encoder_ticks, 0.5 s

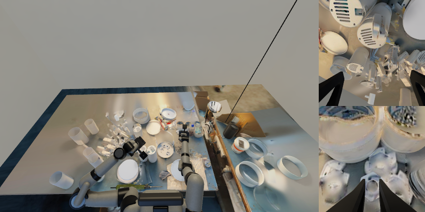R joints -22 -7 14 -61 -5 37 -1, 662 -247 18, 71 -10 -69, -13 -99 0, 18. L joints 46 107 103 -141 24 2 -88, 364 175 317, 35 1 -94, -65 73 -23, 89. Camera -85 -7 1234, 69 1 -72, -1 -100 -2
1794,1973,2209,1355,1986,2471,2034,18,2567,3262,3220,438,2323,2072,1043,89

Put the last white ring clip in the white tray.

1852,1982,2173,1226,1998,2545,2032,5,2567,3262,3220,438,2323,2072,1043,89
